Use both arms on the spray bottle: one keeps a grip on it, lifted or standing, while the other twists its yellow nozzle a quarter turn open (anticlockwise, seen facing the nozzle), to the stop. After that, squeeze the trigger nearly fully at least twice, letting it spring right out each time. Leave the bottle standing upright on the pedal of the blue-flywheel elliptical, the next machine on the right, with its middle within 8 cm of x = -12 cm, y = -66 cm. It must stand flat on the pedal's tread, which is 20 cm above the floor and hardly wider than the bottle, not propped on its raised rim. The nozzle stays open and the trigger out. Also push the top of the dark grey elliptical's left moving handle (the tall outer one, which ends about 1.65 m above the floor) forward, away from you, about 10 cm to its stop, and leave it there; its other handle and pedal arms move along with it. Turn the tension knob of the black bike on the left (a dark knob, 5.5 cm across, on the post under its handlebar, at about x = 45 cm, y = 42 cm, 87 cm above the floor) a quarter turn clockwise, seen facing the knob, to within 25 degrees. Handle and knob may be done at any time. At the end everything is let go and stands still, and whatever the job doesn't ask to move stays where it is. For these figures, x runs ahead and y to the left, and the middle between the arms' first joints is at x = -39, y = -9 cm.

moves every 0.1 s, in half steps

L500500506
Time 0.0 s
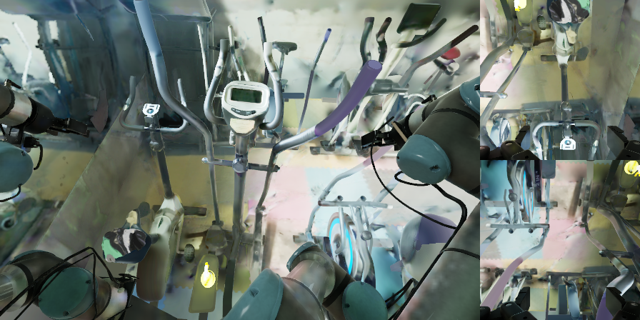C550 R604623364503588547400502504087 L380622373502587549400498506088

L506500520502502502500
L510502545502506504500
L518502577505510508500
L525506610507516511500
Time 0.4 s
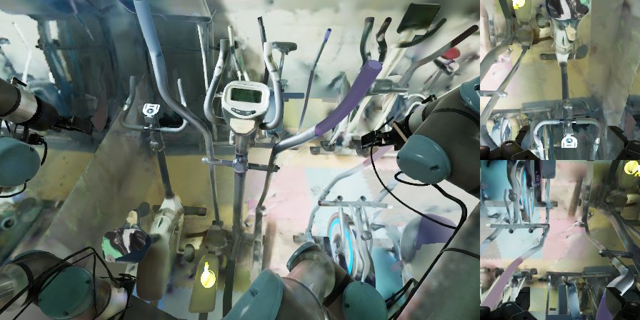C550 R604623364503588547400502504087 L381622378501587550400497508088

L530512642509520515500
L534522672512524519500
L538536700514528521500
L540554721516530525500
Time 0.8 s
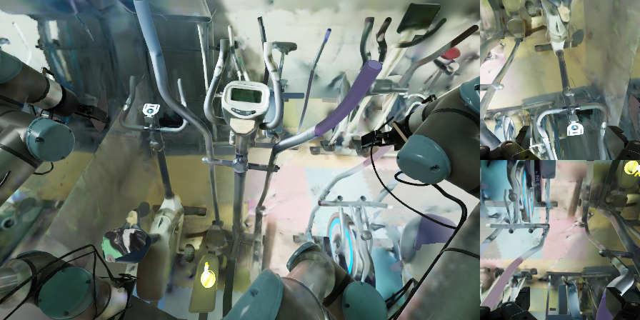C550 R604623364503588547400502504087 L385625397500584554402489518088

L540574740516532527500
L537596754519534531500
L526580697514528525500
L522600701514528527500
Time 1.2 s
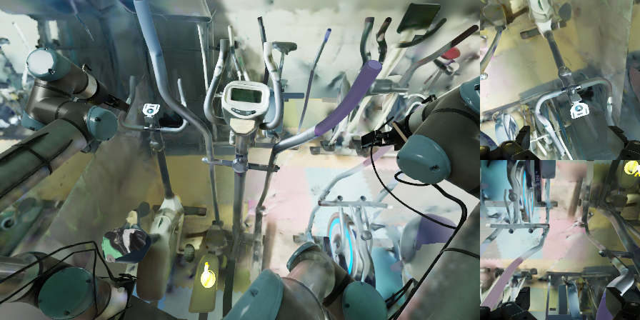C550 R604623364503588547400502504087 L390634425498581559407477529088

L519622703514530529500
L514654720517532535500
L508630674512526529500
L502654676515528531500
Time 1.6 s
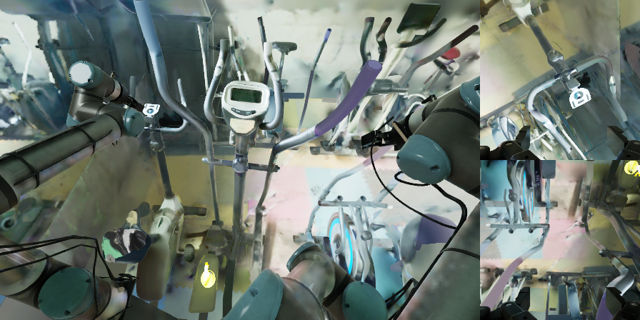C550 R604623364503588547400502504087 L392649449496577564415463539088

L496678673515528533500
L490712677515530539500
L489674637513524531500
L482694628513524533500
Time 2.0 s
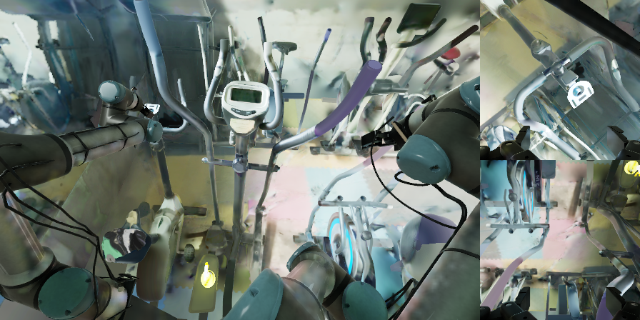C550 R604623364503588547400502504087 L392669468494572569425451545088

L475712612513526535500
L466740605513526539500
L470694579511520531500
L465704563509520533500
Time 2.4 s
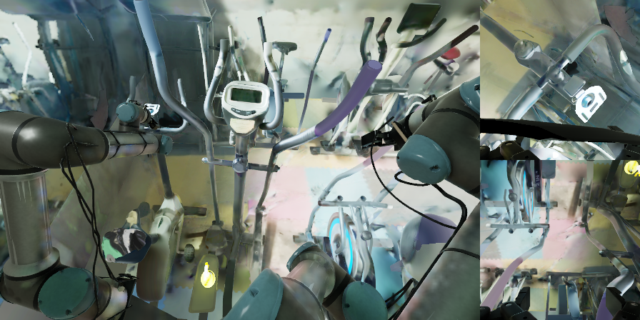C550 R604623364503588547400502504087 L389696482491567574439438549088

L460710547509520533500
L455726534509522537500
L449732520509522537500
L448726504509520537500
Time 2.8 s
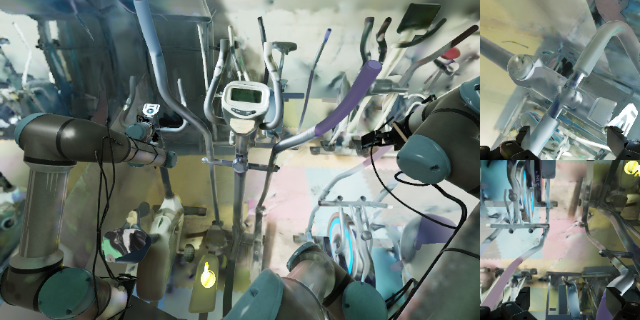C550 R604623364503588547400502504087 L384722487488563577454428552088

L449710492509518533500
L452686482507514532500
L458658477506512526500
L464626477504508522500
